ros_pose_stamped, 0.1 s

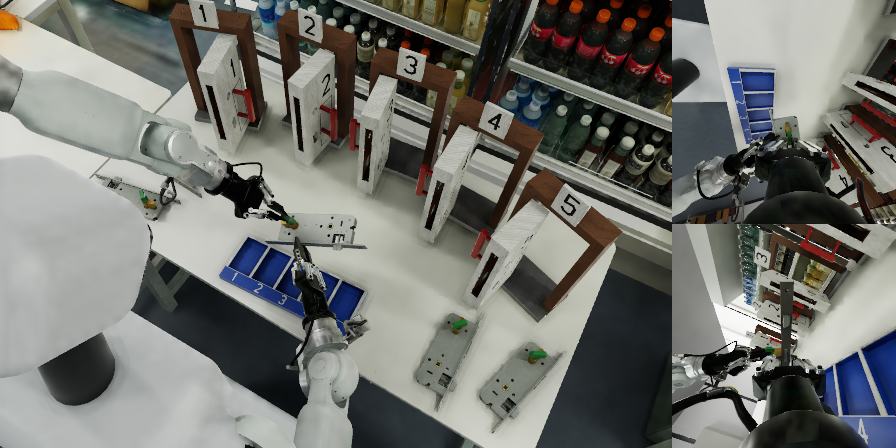R 447 14 118, 72 70 1, 29 -29 -91, 20. L 463 54 161, 30 -57 -77, 95 14 27, 9. Camera -13 -343 1179, 44 25 -86, 50 -87 0
right_pose: {position: {x: 0.4467, y: 0.0140, z: 0.1178}, orientation: {x: -0.692, y: 0.133, z: -0.405, w: 0.582}}
right_gripper: {position: 0.0200}
left_pose: {position: {x: 0.4627, y: 0.0545, z: 0.1614}, orientation: {x: 0.646, y: 0.683, z: -0.108, w: 0.323}}
left_gripper: {position: 0.0089}

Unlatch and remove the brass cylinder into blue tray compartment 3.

right_gripper: {position: 0.0000}
left_pose: {position: {x: 0.4624, y: 0.0545, z: 0.1620}, orientation: {x: 0.581, y: 0.733, z: -0.120, w: 0.332}}
left_gripper: {position: 0.0000}
